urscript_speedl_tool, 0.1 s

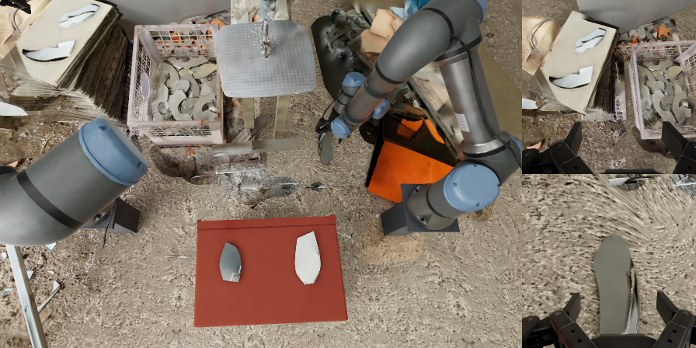R 315 1191 617, -14 92 -35, -99 -11 11, 87. L -598 545 633, 0 89 47, 100 1 -1, 88. Camera 656, 1 93 36, 100 -1 0

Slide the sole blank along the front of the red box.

speedl(in_tool([0.007, 0.010, -0.005, 0.11, 0.10, 0.04]), a=5) # right
rq_move(0) # right
speedl(in_tool([0.000, 0.000, 0.000, 0.00, 0.00, 0.00]), a=5) # left
rq_move(0) # left
